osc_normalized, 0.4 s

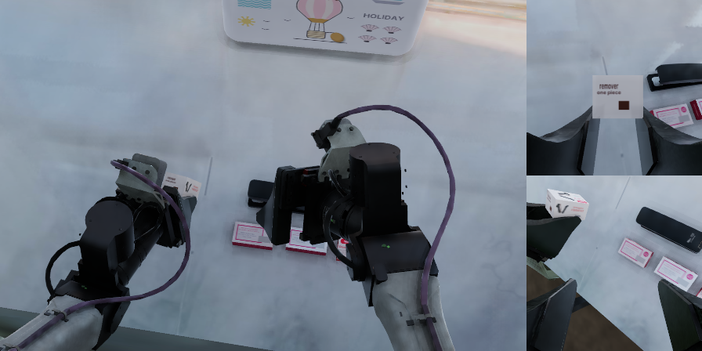R 379 -29 182, 49 63 -60, 45 -77 -45, 85. L 403 142 107, 91 -25 -33, -20 -96 19, 36. Camera 47 -45 1033, 41 7 -91, 16 -99 0

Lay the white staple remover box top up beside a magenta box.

[0.000, 0.220, 0.144, 0.121, 0.310, 0.251, -0.95, -0.190, -0.137, 0.124, -0.065, -0.202, -0.299, 1.00]
